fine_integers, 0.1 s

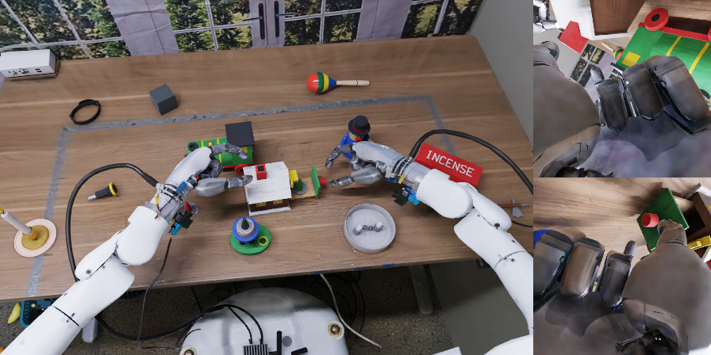R 497 -228 57, 1 71 -71, -99 8 7, 38, tips -48 -145 227, -44 -192 228, -17 -148 123, 4 -150 118, 19 -160 112. L 497 -20 143, 0 -86 -50, 100 5 -8, 46, tips -73 132 225, -73 189 225, -34 144 125, -13 145 122, 3 153 113. Camera 44 12 879, 50 -9 -86, -17 -98 0
49719,-22786,5661,-16666,18693,7686,3774,-4759,-14496,22727,-4355,-19222,22767,-1665,-14845,12281,377,-14981,11772,1896,-16006,11180,49678,-1975,14293,15204,16735,-9604,4588,-7283,13199,22505,-7265,18899,22532,-3443,14405,12452,-1268,14488,12191,344,15254,11345

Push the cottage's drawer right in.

49674,-21228,4077,-16678,18740,7666,3954,-4772,-14507,22726,-4352,-19214,22766,-1665,-14845,12281,377,-14981,11772,1895,-16006,11180,49664,-4053,13034,15145,16766,-9639,4820,-7264,13245,22499,-7239,18842,22528,-3443,14405,12451,-1268,14488,12191,339,15268,11332
